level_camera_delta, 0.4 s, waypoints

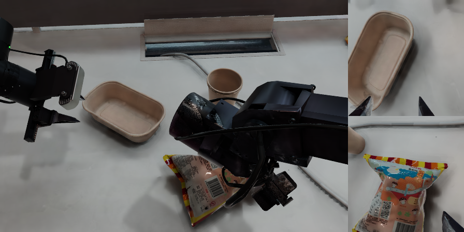R 117 481 334, 21 81 54, 60 33 -73, 88. L -188 501 458, 62 75 23, -10 36 -93, 40. Camera 626, 0 75 66, 100 0 0

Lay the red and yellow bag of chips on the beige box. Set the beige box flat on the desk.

R474503502482527512500 L513513533500545533500
